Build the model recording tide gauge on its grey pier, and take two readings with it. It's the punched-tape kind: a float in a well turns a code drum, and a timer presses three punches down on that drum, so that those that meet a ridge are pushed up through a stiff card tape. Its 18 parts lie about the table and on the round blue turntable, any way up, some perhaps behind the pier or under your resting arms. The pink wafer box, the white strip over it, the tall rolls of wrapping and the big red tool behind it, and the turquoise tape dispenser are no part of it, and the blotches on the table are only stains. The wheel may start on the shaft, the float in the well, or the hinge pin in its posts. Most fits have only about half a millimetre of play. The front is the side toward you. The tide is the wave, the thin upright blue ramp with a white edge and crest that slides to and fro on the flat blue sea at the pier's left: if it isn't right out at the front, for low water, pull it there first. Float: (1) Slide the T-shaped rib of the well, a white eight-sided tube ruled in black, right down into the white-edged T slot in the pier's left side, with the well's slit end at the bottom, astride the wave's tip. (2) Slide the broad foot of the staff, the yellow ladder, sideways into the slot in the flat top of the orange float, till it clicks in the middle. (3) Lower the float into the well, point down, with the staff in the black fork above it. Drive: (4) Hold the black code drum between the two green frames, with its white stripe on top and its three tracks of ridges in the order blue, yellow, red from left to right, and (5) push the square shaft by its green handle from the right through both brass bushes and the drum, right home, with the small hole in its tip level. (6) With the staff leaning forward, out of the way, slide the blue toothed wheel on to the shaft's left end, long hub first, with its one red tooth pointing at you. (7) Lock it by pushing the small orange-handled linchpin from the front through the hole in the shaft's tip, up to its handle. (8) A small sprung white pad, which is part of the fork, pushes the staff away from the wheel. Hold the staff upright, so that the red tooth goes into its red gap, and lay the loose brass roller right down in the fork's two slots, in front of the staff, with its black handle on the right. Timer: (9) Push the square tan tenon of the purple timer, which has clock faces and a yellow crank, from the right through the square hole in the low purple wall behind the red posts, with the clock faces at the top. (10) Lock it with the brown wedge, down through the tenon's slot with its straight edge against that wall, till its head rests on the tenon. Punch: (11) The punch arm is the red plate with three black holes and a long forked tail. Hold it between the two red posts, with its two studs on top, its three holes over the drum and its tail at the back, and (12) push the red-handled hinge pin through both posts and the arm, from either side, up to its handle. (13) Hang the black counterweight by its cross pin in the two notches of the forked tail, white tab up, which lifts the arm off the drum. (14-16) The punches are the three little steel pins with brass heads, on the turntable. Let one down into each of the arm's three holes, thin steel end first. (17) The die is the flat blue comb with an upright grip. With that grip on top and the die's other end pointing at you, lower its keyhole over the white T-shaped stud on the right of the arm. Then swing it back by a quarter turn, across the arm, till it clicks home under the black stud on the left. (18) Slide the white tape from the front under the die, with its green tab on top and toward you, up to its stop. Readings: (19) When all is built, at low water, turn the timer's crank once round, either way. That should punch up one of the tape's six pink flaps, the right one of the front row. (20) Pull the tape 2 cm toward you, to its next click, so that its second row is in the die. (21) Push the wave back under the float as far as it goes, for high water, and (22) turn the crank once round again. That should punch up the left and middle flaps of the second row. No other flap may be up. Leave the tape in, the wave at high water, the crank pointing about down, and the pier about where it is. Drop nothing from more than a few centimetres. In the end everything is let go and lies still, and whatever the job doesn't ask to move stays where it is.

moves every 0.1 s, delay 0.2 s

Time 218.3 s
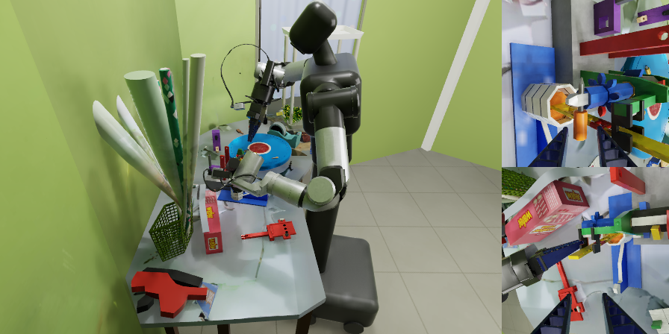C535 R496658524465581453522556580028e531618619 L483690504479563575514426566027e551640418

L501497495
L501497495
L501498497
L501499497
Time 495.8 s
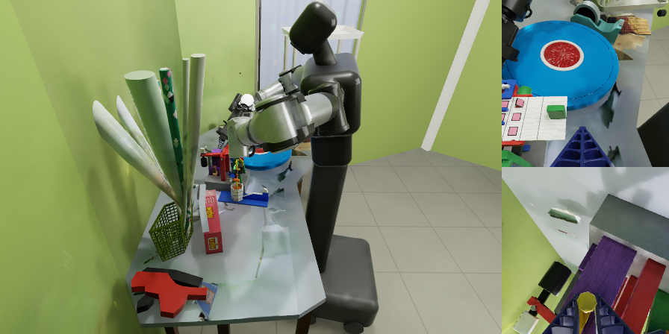C535 R459693555452561437585551484015e549629628 L505658523523549584597484482000e514584416

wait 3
L501502500499499499500e500500500
L501508501498496497500e499504500
L502517502498492493500e499509500
L505524503497489490500e498515499
L507530503496485487500e499520499
L509533504496482485500e501524498
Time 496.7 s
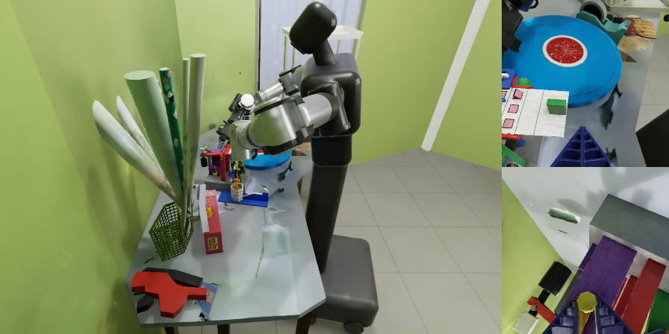C535 R459693555452561437585551484015e549629628 L505664523518550585597475494000e514588416

L511537503496478482500e503528497
L512537504497476480500e506532496
L514536502498474479500e510534495
L514533501499471478500e516535494
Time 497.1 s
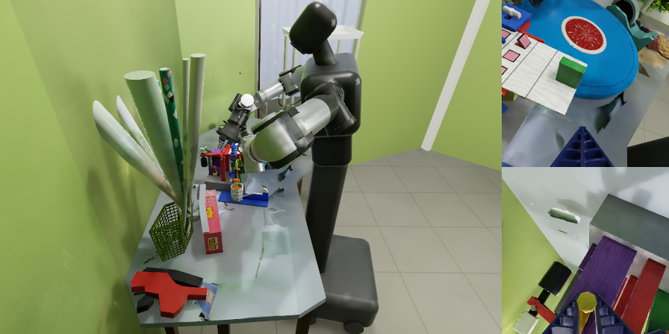C535 R459693555452561437585551484015e549629628 L508680525504552585584451526000e516599415

L516531498500468477500e521536493
L515529495501466477500e527536492
L513525491502466478500e531533493
L512521487502465479500e535529493
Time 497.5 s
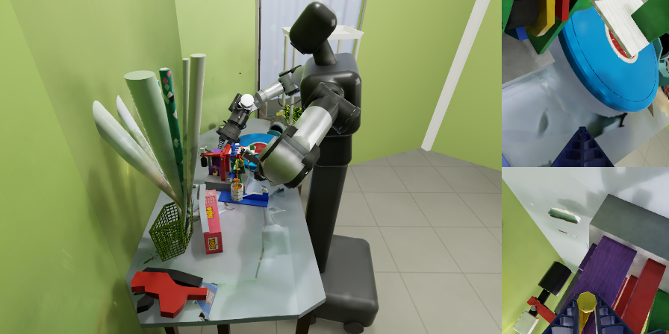C535 R459693555452561437585551484015e549629628 L513693524482555582543430557000e524613413

L510519483502465480500e537525494
L510516479502466481500e538520495
L509513476501467483500e537515496
L509511475501469486500e535512497
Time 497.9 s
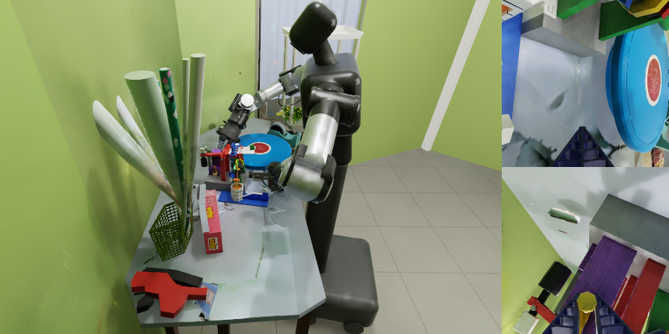C535 R459693555452561437585551484015e549629628 L516702516460562568489423563000e538624410

L508508476502473489500e532508498
L507506478501478491500e526504498
L506504483500484493500e519502499
L503501491500491496500e511501500
